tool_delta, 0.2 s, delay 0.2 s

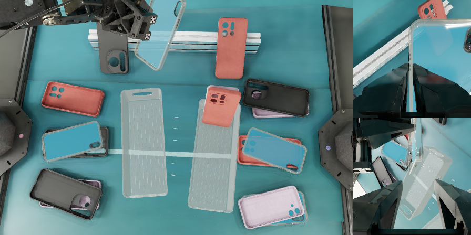R 50 425 345, -68 73 0, 65 61 46, 33. L -68 513 365, 58 69 43, 72 -19 -67, 2. Camera 790, -2 96 28, 100 2 0

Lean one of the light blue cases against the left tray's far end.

R504493492502503499501 L522517495499508497498
